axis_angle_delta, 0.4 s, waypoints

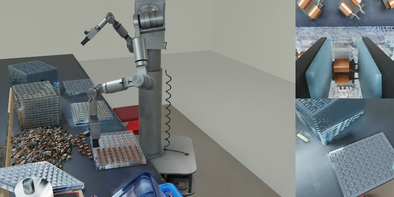R 528 -415 404, 72 -3 -69, -1 -100 3, 82. L 282 549 49, 0 0 -100, 29 -96 0, 19. Base. Camera -62 2133 885, 4 -94 -34, -100 -4 0

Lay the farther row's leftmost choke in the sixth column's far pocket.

right position: 0.0 0.0 -0.1; rotation: -0.65 -0.74 -0.16 0.3
left position: 0.0 0.0 -0.5; rotation: 0.19 -0.43 -0.88 0.4; gripper: 1.8
base: 0.0 0.0 -0.1
